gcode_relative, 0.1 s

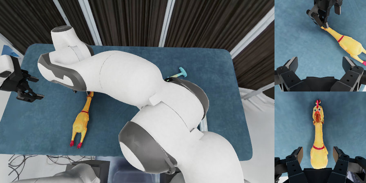R 412 294 144, -34 5 -94, -11 -99 -1, 58. L 369 433 256, 19 -28 -94, -83 -55 0, 85. Camera 144 -19 844, 38 4 -92, 8 -100 -1

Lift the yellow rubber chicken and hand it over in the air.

T2 G91 G1 X1.0 Y0.9 Z-1.2 A0.2 B0.1 C-0.1 S84.9
